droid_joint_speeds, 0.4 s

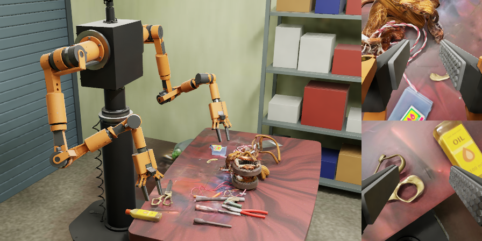R joints 107 -71 -117 -112 9 105 60, 326 -306 59, 31 -15 -94, -52 -85 -4, 59. L joints -95 -79 118 -117 -23 84 15, 485 227 129, 34 -43 -84, -78 -63 0, 37. Camera 938 -1681 939, -32 88 -34, 94 34 0

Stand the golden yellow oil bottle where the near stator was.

[-0.37, 0.72, 0.06, -0.21, 0.54, -0.80, -0.76, 0.17, 0.00, 0.00, 0.00, 0.00, 0.00, 0.00, 0.00, 0.48]
